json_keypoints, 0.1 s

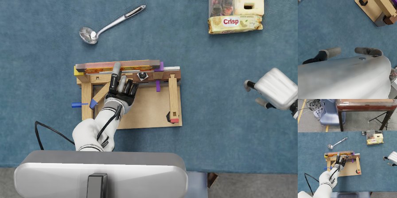R 382 -353 213, -2 28 -96, 72 67 18, 32, tips 3 97 118, -9 126 147, -17 78 93, -35 75 87, -51 83 81. L 460 46 235, 100 7 -1, -1 0 -100, 39, tips -1 87 124, 19 122 151, 18 81 75, 34 84 74, 51 87 68. Camera 226 -42 1136, 15 0 -99, 0 -100 0
{"right": {"points": [384.5, -387.1, 328.0, 363.7, -370.5, 208.2, 400.9, -336.1, 217.6], "thumb": [3.4, 97.5, 118.5], "index": [-9.4, 125.9, 147.4], "middle": [-17.3, 78.4, 92.9], "ring": [-34.6, 74.8, 87.4], "little": [-51.3, 83.2, 81.4]}, "left": {"points": [340.0, 36.7, 236.9, 459.3, 45.5, 205.7, 460.1, 45.8, 265.0], "thumb": [-0.6, 87.0, 124.3], "index": [19.1, 122.1, 151.1], "middle": [18.2, 80.5, 75.1], "ring": [33.8, 83.6, 73.5], "little": [50.9, 86.5, 68.4]}}

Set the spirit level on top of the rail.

{"right": {"points": [384.7, -387.4, 327.9, 362.1, -372.5, 207.7, 402.9, -334.7, 218.0], "thumb": [3.4, 97.5, 118.4], "index": [-9.4, 125.5, 147.3], "middle": [-17.4, 78.4, 93.1], "ring": [-34.5, 74.8, 87.3], "little": [-51.3, 83.2, 81.3]}, "left": {"points": [338.1, 36.8, 236.7, 457.3, 45.7, 198.0, 458.2, 46.1, 272.3], "thumb": [0.0, 85.3, 126.9], "index": [18.9, 126.3, 151.9], "middle": [18.3, 80.4, 75.2], "ring": [33.8, 83.6, 73.4], "little": [50.8, 86.6, 68.2]}}
